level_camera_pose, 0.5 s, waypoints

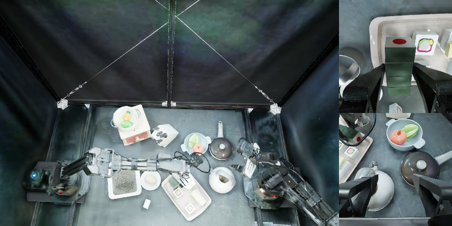R 305 1111 314, -66 70 27, 44 6 90, 59. L 60 1195 240, 2 100 0, 62 -1 -78, 37. Camera 1247, 1 90 44, 100 -2 0
R576778328434570527544506590059 L515799310502600500562499422037

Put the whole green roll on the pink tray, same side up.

L514804309500600500562500421000
